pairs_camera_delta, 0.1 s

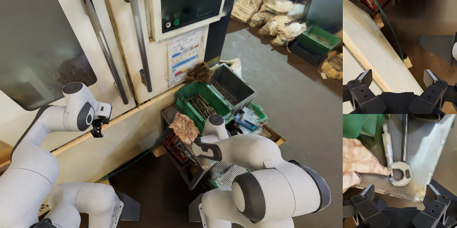R 215 199 1084, 3 53 85, 75 54 -37, 85. L -353 72 919, 0 51 86, -2 86 -51, 85. Camera 1138, 1 -53 -85

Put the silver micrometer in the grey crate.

R: position x=+1 y=+20 z=+23 rotation rx=-0.2 ry=-3.2 rz=-6.3
